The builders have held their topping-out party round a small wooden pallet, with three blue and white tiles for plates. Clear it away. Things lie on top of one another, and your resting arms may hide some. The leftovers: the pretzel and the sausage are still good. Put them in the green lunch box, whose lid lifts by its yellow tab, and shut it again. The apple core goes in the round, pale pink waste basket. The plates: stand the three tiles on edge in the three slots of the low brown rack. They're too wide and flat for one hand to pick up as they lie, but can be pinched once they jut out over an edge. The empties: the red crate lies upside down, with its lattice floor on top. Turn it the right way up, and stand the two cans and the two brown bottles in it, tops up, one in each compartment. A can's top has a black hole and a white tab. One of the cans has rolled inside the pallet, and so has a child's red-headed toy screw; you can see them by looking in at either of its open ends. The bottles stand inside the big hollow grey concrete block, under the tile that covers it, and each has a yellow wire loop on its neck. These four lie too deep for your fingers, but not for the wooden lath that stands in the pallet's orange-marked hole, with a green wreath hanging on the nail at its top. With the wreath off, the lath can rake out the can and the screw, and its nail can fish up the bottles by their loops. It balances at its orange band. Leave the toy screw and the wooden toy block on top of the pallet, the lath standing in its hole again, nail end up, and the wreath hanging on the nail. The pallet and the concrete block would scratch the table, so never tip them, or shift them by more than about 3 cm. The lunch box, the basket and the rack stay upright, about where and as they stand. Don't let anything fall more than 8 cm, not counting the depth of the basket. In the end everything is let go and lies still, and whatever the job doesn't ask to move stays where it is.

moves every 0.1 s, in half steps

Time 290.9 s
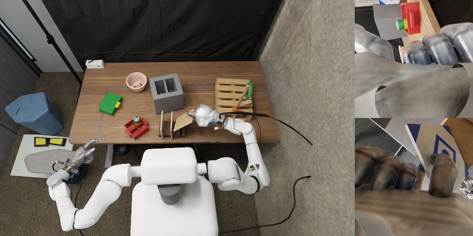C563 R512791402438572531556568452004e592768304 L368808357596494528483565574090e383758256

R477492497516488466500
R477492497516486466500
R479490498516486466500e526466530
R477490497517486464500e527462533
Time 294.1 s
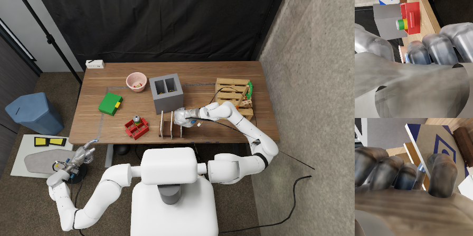C563 R499800400499587550599507491004e599748332 L368808357596494528483565574090e383758256

R500514500
R498514499
R497516497e503496499
R498516499e504494500
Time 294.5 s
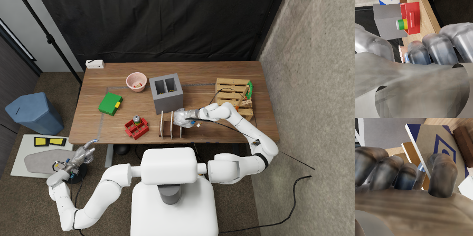C563 R499802400498587550599507491004e599748332 L368808357596494528483565574090e383758256

R503516499
R501516498
R502516501
R501516498
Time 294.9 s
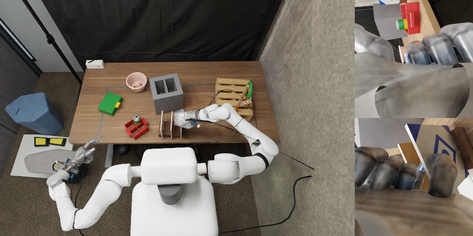C563 R499804400498587550599507491004e600748331 L368808357596494528483565574090e383758256

R501516498
R499518497
R498516499
R498514499
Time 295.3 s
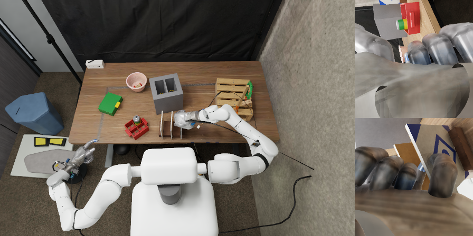C563 R499807400499587550599507491004e599749331 L368808357596494528483565574090e383758256

R498514499
R499516497
R499516497
R500500500
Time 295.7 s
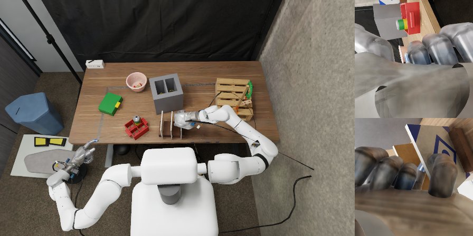C563 R499808400498586550599507491004e599749331 L368808357596494528483565574090e383758256

R500500500500500500500
hold
hold
hold
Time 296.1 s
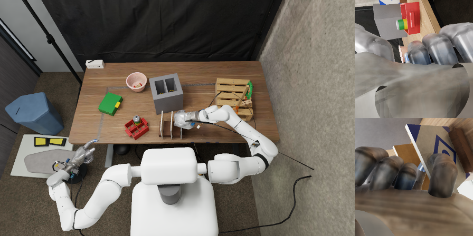C563 R499808400498586550599507491004e599750331 L368808357596494528483565574090e383758256

hold
R501502498500500500524
R501502498500500500524
R500502500500500500514
hold
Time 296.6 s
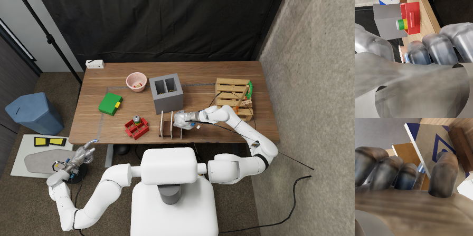C563 R499808400498586550599507491022e599749331 L368808357596494528483565574090e383758256

hold
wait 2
R500468500
R500436500
R508424506498504504500
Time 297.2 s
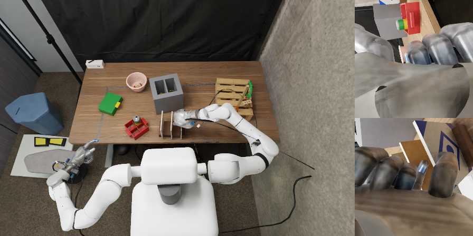C563 R498801399497587549599508491023e600747331 L368808357596494528483565574090e383758256

R518432508494508508500
R533448503485512515500
R545460501480518522500
R551468502477520523500
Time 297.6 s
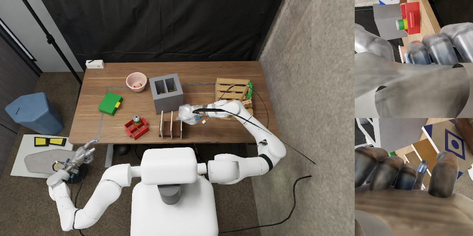C563 R503791399490591541597518482023e605741328 L368808357596494528483565574090e383758256

R551472497476520522500
R548470498476520522500
R548472498476520522500
R549472496475520524500e510498461
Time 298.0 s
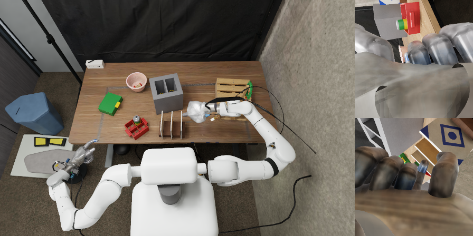C563 R512783397476594524588531464023e610733320 L368808357596494528483565574090e383758256

R551474497473520523500e503516460
R549472496474520526500
R548470498475522524500
R550474495476520522500
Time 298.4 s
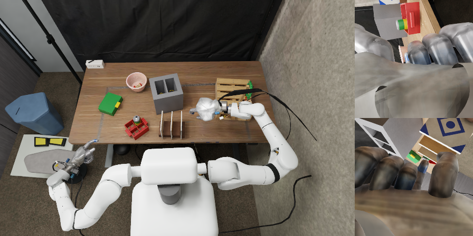C563 R521776396461591511575539446023e611734313 L368808357596494528483565574090e383758256

R552476494476520522500e498526462
R552474494473520523500e496532464
R554472494474520526500
R558476496475520524500
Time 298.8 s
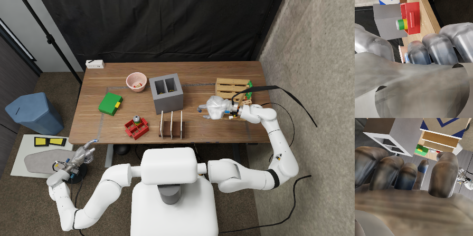C563 R530769395446584501559540430023e611737306 L368808357596494528483565574090e383758256

R557480493473520523500
R558482491474520522500
R560484492474520522500e502502464
R562484491474518522500e500506463
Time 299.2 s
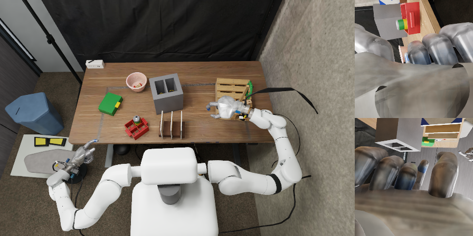C563 R541763394431573495542534416023e612736299 L368808357596494528483565574090e383758256

R562484491475518524500
R562484491475520524505
R565488490474520522505
R567490491472520521500
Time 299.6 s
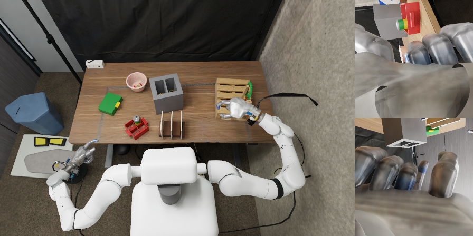C563 R554758393418558494525525406026e612734292 L368808357596494528483565574090e383758256

R567490491471520523500e498500458
R567492489471518523500e496504457
R567488489473518523500
R566486493476518522500
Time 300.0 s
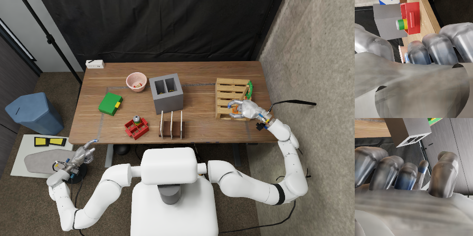C563 R567755392409541495509509401027e612733285 L368808357596494528483565574090e383758256

R568490492474518522500
R566492493473518523500
R564492496475518524500e495496461
R561492499475518524500e495502465
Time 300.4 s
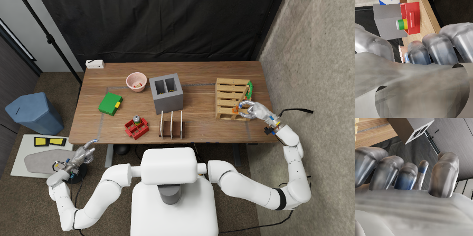C563 R579753391403526501497493400027e612731279 L368808357596494528483565574090e383758256

R559488503476518527500
R555490508480516528500
R552496511480514527500
R551502517480514528500
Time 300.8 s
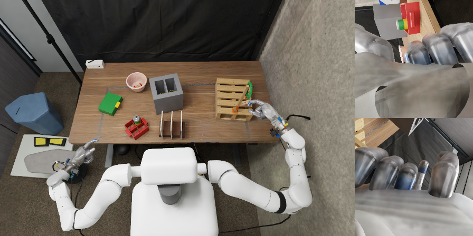C563 R592750394401504511488474404027e611730275 L368808357596494528483565574090e383758256

R549506522481514529500
R543512533484514533500
R537518541486512533500e496532520
R526522547489510532500e495540528
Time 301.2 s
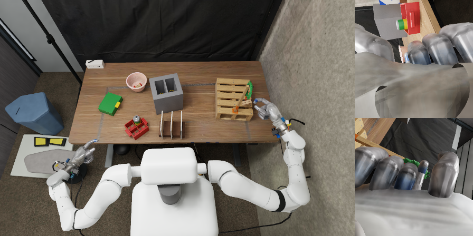C563 R601752401404483521487461409027e611733277 L368808357596494528483565574090e383758256

R522518546494508530500
R514518538497506523500
R506512522497504512500
R506510518497504512500
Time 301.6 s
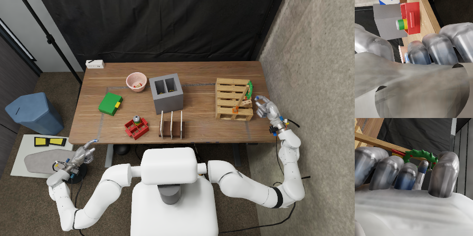C563 R605755407408471526488457410027e610738282 L368808357596494528483565574090e383758256

R508506518497504512500
R505510519497502512500
R506506518498502510500
R505506515499502508500
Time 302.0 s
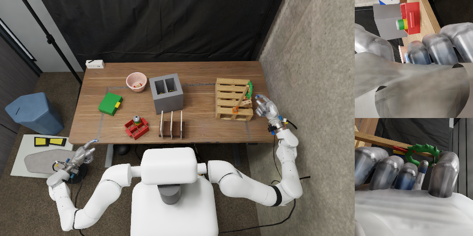C563 R606756411411464529490455411027e610740284 L368808357596494528483565574090e383758256

R505506513499502508500
R505506513497502507500
R505506513497502507500
R503502508
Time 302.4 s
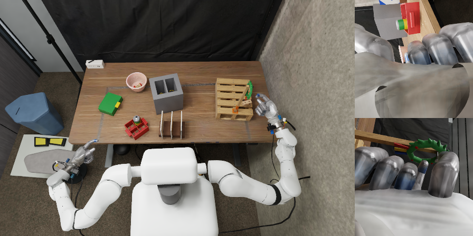C563 R607757413413460531491453412027e610741285 L368808357596494528483565574090e383758256

hold
hold
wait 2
R472490510497508497500
R446480521492516492500
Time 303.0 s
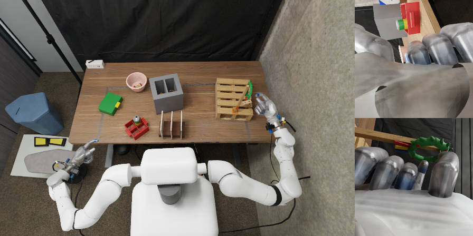C563 R605757416415462536485451414027e610740284 L368808357596494528483565574090e383758256

R449478509494508493500
R456478506
R460480514
R466484510502498501472
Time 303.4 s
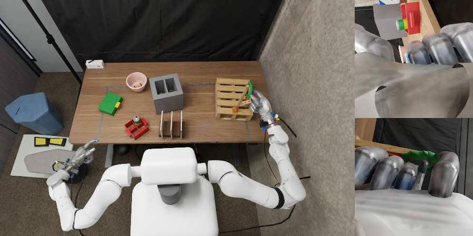C563 R597753418415464539482450415020e611736280 L368808357596494528483565574090e383758256

R484492502502498501472
R498500499500500500490
R498498499501500498490
R498498499501500498490
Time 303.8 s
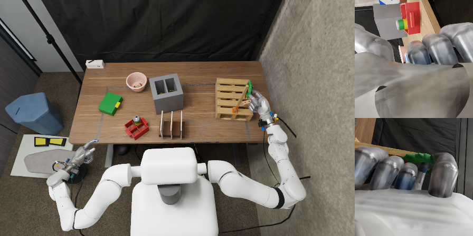C563 R596753418415465539482450415013e611736280 L368808357596494528483565574090e383758256

hold
hold
R500484500
R501470498
R520472498e498502490
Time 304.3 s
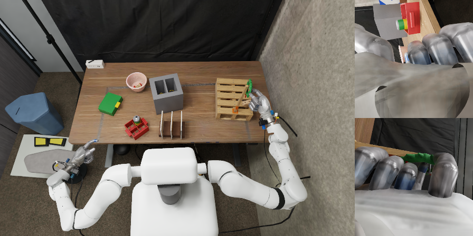C563 R596749418414465538483450415013e611735280 L368808357596494528483565574090e383758256

R536486497e497510497
R537494500
R530496501
R526498500
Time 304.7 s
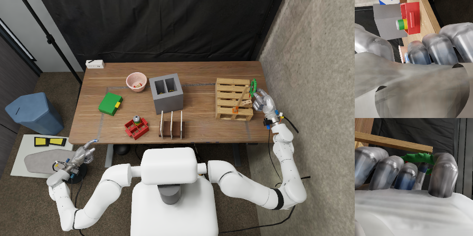C563 R601748417415465538482451415013e611736279 L368808357596494528483565574090e383758256

R523498501
R519498501
R517498501
R517500501
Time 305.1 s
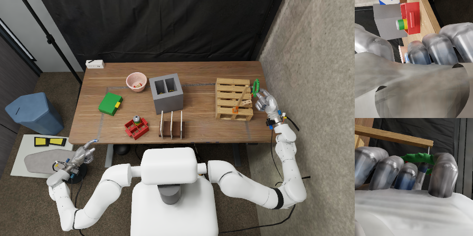C563 R605748417415465538482451415013e611736280 L368808357596494528483565574090e383758256

R516500502
R512500503
R504502502
hold
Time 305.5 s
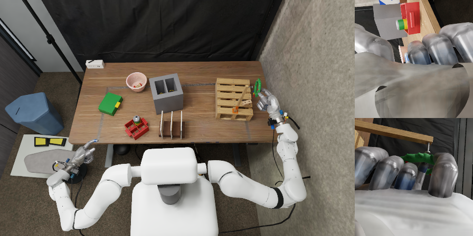C563 R607748417415465539482451415013e611736280 L368808357596494528483565574090e383758256

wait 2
R503514473500498494490
R502526447499498487490
R510536433499502482490
R506520455500502489490
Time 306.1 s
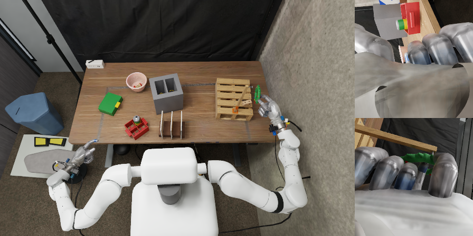C563 R607753408412473538478452415013e610735274 L368808357596494528483565574090e383758256

R495524461501504487490
R480534455502506479490
R483538452501508481490e480508449
R474540457502510479490e476508447
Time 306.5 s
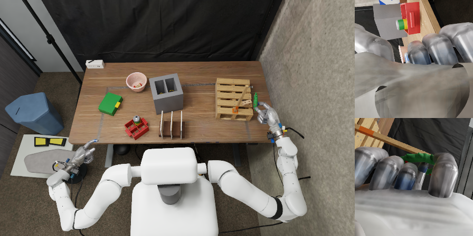C563 R604760400410485542468457416013e607736266 L368808357596494528483565574090e383758256

R469540461504514476490
R465538464502512479490
R462544467499508480490
R456548471501508477490
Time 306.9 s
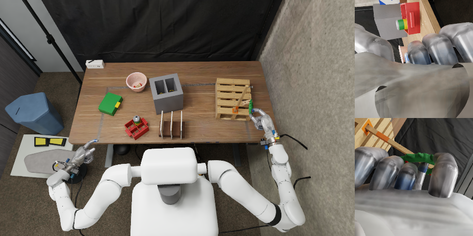C563 R597769394413500549454465418013e603736258 L368808357596494528483565574090e383758256

R461542475501508481490
R456544482499504480490
R452548486499502476490e479516478
R456542491498502478490e480516481
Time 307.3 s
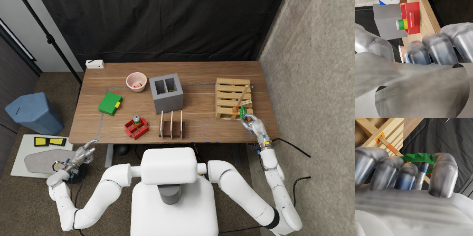C563 R588779391415516551447474419013e600737254 L368808357596494528483565574090e383758256

R458538498499502480490
R450540501499500476490
R452540500498498478490
R451540504498498480491
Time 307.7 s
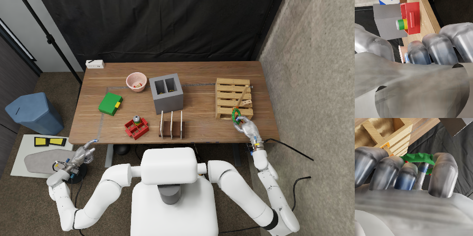C563 R579787391419531550443483420013e599739253 L368808357596494528483565574090e383758256

R449544509497496477491
R446540510497494477491
R445538512497494477491e496516509
R443542513497494477491e497520512
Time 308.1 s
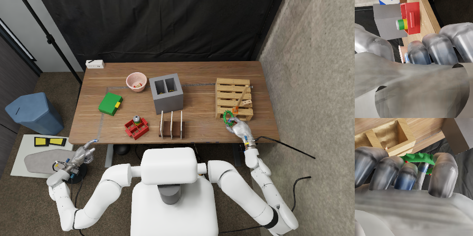C563 R569796393425547546444491418013e599741255 L368808357596494528483565574090e383758256

R444538514498494478491
R443540513497494477491
R440542514495494476491
R441540512497494477491
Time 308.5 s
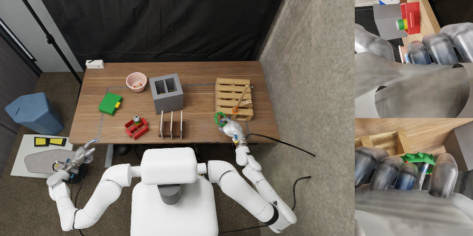C563 R559805395433561542446498416013e600744260 L368808357596494528483565574090e383758256

R440538514497492477491
R438542513495492476491
R440540514497492477491
R439542512497492477491
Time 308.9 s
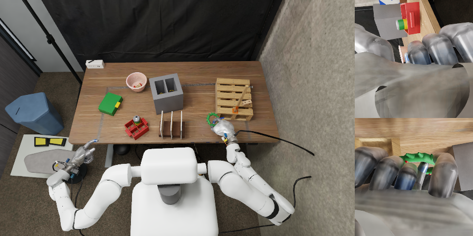C563 R549814398444574537450506414012e602748267 L368808357596494528483565574090e383758256

R436544513495492476491
R436542513494492478491e492540546
R438542513496494479491e485546546
R440548514496494479491
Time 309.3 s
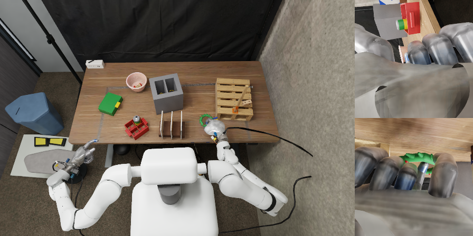C563 R539823401456584533455511411012e600756276 L368808357596494528483565574090e383758256

R447540508496494483491
R464540504498496490491
R477548503499498493491
R489556500
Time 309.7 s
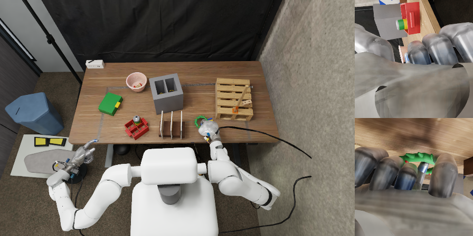C563 R532832402462587531458513410012e597762282 L368808357596494528483565574090e383758256

R494554500
R498532499
R500512500
R499500502500500500522
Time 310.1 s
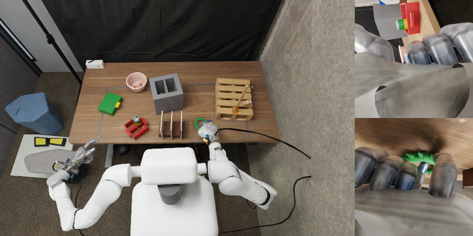C563 R532837402462588530458513410013e595764283 L368808357596494528483565574090e383758256

R499500502500500500522
R499498502500500500515
R498500499
hold
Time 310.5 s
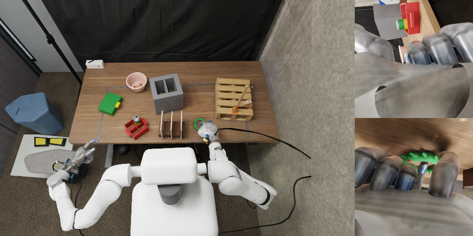C563 R532837402462588530458513410029e595764283 L368808357596494528483565574090e383758256

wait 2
R500480500
R500460500
R501446503
R502446501
